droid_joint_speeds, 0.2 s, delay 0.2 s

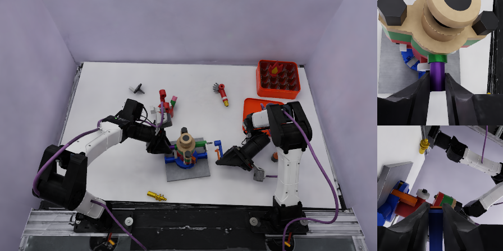R joints 9 129 65 -91 -58 90, 194 -107 86, -62 76 -22, -42 -8 90, 15. L joints -20 87 51 -25 57 35, 239 80 121, -4 -87 -49, -94 -13 31, 17. Camera -166 15 965, 51 0 -86, 0 -100 0

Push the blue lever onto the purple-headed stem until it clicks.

[-0.01, 0.00, 0.00, 0.01, 0.01, -0.01, 1.00, 0.00, 0.00, 0.00, 0.00, 0.00, 0.00, 1.00]
